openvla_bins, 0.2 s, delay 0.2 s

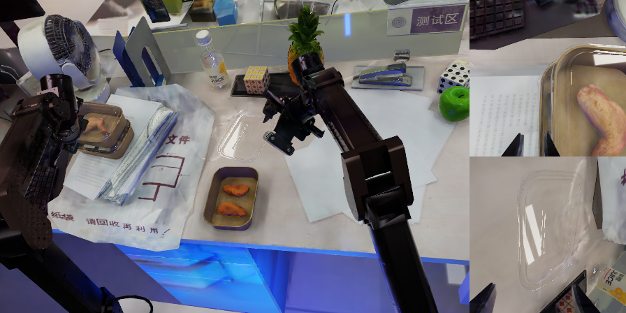R 103 -75 987, -42 29 86, -80 -56 -20, 52. L -401 -39 987, -29 22 93, 28 -91 30, 13. Camera 834, -24 -58 -77

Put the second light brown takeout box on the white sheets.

128 128 128 128 128 128 150 126 129 131 128 128 128 35
